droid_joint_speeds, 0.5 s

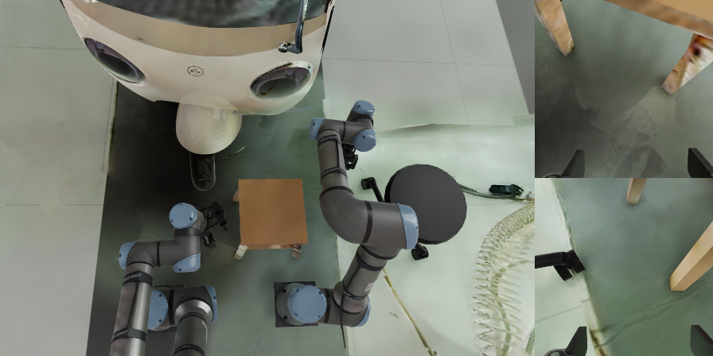R joints -97 -119 -87 -89 97 -169, 514 -416 223, -42 17 -89, 34 94 2, 87. L joints -87 -62 -146 -60 79 70, 266 77 246, 4 -19 -98, -92 -38 4, 88. Camera 7 6 1596, 32 -11 -94, -3 -99 10

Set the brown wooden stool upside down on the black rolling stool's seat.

[0.00, 0.00, 0.00, 0.01, 0.02, 0.01, 0.00, 0.00, 0.00, 0.00, 0.01, 0.00, 0.01, 0.00]
